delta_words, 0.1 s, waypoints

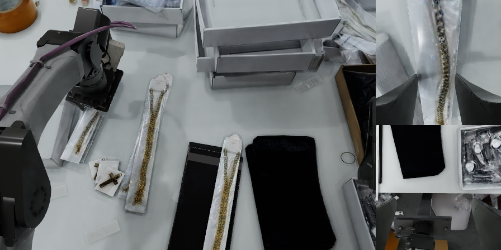R 265 400 148, 2 89 45, 100 -1 -4, 87. L -217 665 400, -12 95 29, 95 19 -26, 43. Camera 703, 0 88 47, 100 0 0

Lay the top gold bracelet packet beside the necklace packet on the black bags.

R right 0 L right 40 up 40 near 20 tipaway 4 tipright 2 close 6
